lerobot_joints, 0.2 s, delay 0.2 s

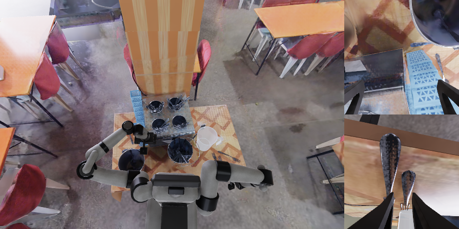R joints -40 77 -109 -89 -116 25 -6, 203 -361 29, 50 17 -85, -35 94 -2, 22. L joints 51 114 81 -133 13 -49 -82, 307 188 268, 1 1 -100, -2 100 1, 89. Camera -121 23 1398, 50 0 -87, 4 -100 2
{"right_j1.pos": -40.4, "right_j2.pos": 76.9, "right_j3.pos": -108.9, "right_j4.pos": -88.6, "right_j5.pos": -116.4, "right_j6.pos": 24.9, "right_j7.pos": -5.9, "right_grip.pos": 25, "left_j1.pos": 50.6, "left_j2.pos": 114.3, "left_j3.pos": 80.6, "left_j4.pos": -133.3, "left_j5.pos": 13.2, "left_j6.pos": -48.7, "left_j7.pos": -81.9, "left_grip.pos": 99}

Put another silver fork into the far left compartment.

{"right_j1.pos": -38.0, "right_j2.pos": 75.1, "right_j3.pos": -107.8, "right_j4.pos": -86.6, "right_j5.pos": -115.8, "right_j6.pos": 25.9, "right_j7.pos": -5.5, "right_grip.pos": 25, "left_j1.pos": 50.6, "left_j2.pos": 114.3, "left_j3.pos": 80.6, "left_j4.pos": -133.3, "left_j5.pos": 13.2, "left_j6.pos": -48.7, "left_j7.pos": -81.9, "left_grip.pos": 100}
